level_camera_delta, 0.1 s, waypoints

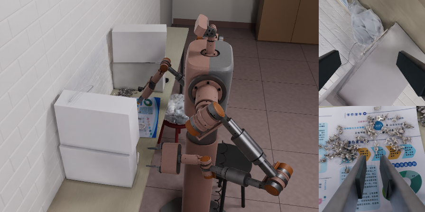R -123 1220 1849, -52 85 8, 15 0 99, 19. L -46 1168 1262, -87 29 39, -7 71 -70, 78. Camera 1279, 0 56 83, 100 0 0

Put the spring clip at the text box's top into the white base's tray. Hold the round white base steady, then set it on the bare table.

R497502491498499491496 L499499554539498470500
